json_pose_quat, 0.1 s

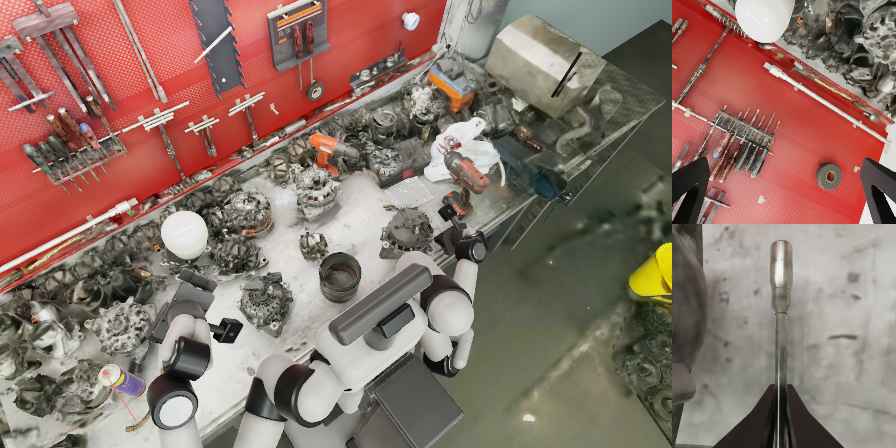R 180 -472 37, 60 11 -79, -2 -99 -14, 7. L 279 253 454, 79 -1 -62, -32 85 -42, 89. Camera -135 204 1232, 40 -32 -86, -60 -80 2
{"right": {"position": [0.180, -0.472, 0.037], "rotation": [0.066, -0.947, 0.030, -0.313], "gripper": 0.007}, "left": {"position": [0.279, 0.253, 0.454], "rotation": [0.419, -0.246, 0.865, -0.124], "gripper": 0.089}}

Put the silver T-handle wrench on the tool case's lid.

{"right": {"position": [0.199, -0.489, 0.071], "rotation": [0.047, -0.948, 0.048, -0.310], "gripper": 0.000}}
